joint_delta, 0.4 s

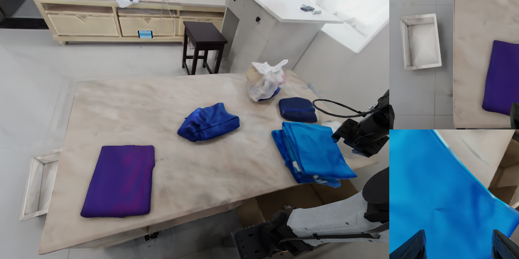R joints -57 90 74 -50 10 3, 180 -616 606, 8 -44 -89, -89 -44 13, 55. L joints 14 77 98 -84 7 11, 275 336 756, 47 0 -88, 2 -100 1, 98. Camera 55 -1 1011, 54 -24 -80, -25 -96 12

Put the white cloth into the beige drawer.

R543596572548552508501
